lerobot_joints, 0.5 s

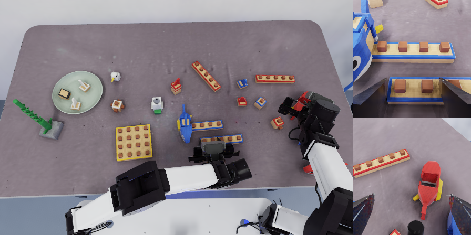R joints -21 78 42 2 0 6, 373 -436 126, 76 -28 -58, -40 -91 -9, 88. L joints -74 135 96 -33 -57 -70, 277 -123 31, 84 8 -54, 10 -99 1, 60. Camera 2 5 866, 41 -1 -91, 0 -100 1
{"right_j1.pos": -20.6, "right_j2.pos": 78.3, "right_j3.pos": 41.6, "right_j4.pos": 2.4, "right_j5.pos": 0.3, "right_j6.pos": 6.2, "right_grip.pos": 100, "left_j1.pos": -73.9, "left_j2.pos": 135.5, "left_j3.pos": 96.3, "left_j4.pos": -33.3, "left_j5.pos": -57.3, "left_j6.pos": -69.7, "left_grip.pos": 69}

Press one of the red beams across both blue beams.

{"right_j1.pos": -11.6, "right_j2.pos": 85.2, "right_j3.pos": 47.0, "right_j4.pos": 0.4, "right_j5.pos": -0.3, "right_j6.pos": 3.0, "right_grip.pos": 64, "left_j1.pos": -76.4, "left_j2.pos": 132.4, "left_j3.pos": 98.7, "left_j4.pos": -45.4, "left_j5.pos": -57.0, "left_j6.pos": -75.7, "left_grip.pos": 70}
